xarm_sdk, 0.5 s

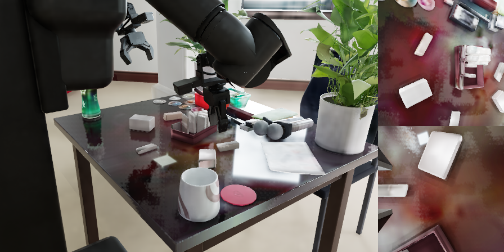R 331 -135 89, 10 -3 -99, 26 97 0, 51. L 289 272 214, 12 -40 -91, -96 -28 0, 107. Camera -310 -865 475, 54 75 -37, 81 -59 0
right.set_servo_cartesian([331.2, -134.9, 88.9, -180.0, 5.9, 164.9])
right.set_gripper_position(405)
left.set_servo_cartesian([288.6, 271.9, 214.3, -180.0, -24.8, -74.0])
left.set_gripper_position(850)

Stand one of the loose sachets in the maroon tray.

right.set_servo_cartesian([331.6, -133.5, 30.3, -180.4, 6.3, 165.3])
right.set_gripper_position(327)
left.set_servo_cartesian([288.6, 272.0, 214.2, -179.9, -24.9, -73.9])
